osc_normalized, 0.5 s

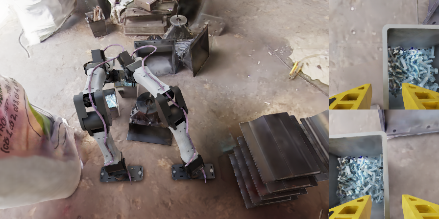R 469 102 154, 57 6 -82, -1 -100 -8, 31. L 479 227 145, 54 -8 -84, 1 -99 10, 32. Camera -193 -42 921, 51 0 -86, -2 -100 -1

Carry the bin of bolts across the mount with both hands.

[0.050, 0.023, -0.111, 0.001, -0.005, 0.013, 0.36, 0.050, -0.010, -0.122, 0.001, -0.005, 0.001, 0.34]
